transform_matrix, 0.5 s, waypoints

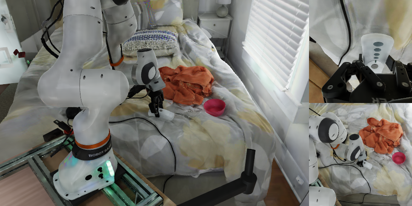R 461 167 58, 14 -15 -98, 89 46 5, 57. Camera -284 -615 825, 56 62 -55, 74 -67 0
matrix: -0.440 0.888 0.137 0.461 0.876 0.458 -0.150 0.167 -0.195 0.054 -0.979 0.058; gripper: 0.057

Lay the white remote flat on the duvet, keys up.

matrix: -0.458 0.876 0.147 0.462 0.868 0.477 -0.140 0.177 -0.193 0.064 -0.979 0.054; gripper: 0.017
